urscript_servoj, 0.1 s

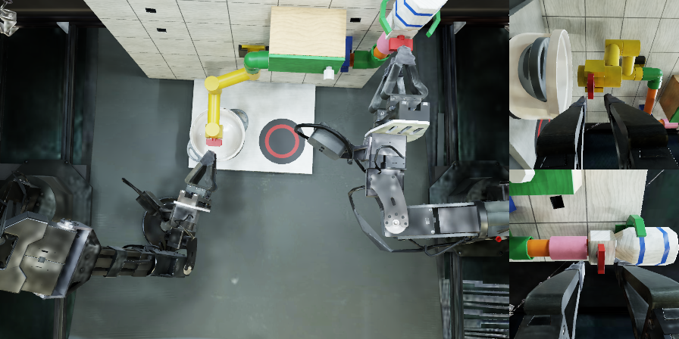R joints 3 -12 22 -87 96 11, 197 -187 395, 100 -5 -3, 3 0 100, 29. L joints -20 32 34 -96 -93 -69, 101 97 106, 97 -24 -2, 3 6 100, 18. Camera -2 0 949, 9 1 -100, 1 -100 -1
servoj([0.0489, -0.2049, 0.3839, -1.5134, 1.6723, 0.1986]) # right
rq_move(148) # right
servoj([-0.3470, 0.5525, 0.5928, -1.6755, -1.6169, -1.1983]) # left
rq_move(189) # left

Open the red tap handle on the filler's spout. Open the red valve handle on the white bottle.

servoj([0.0195, -0.2167, 0.3808, -1.5181, 1.6414, 0.1871]) # right
rq_move(151) # right
servoj([-0.3156, 0.5900, 0.5703, -1.6783, -1.6175, -1.1504]) # left
rq_move(192) # left
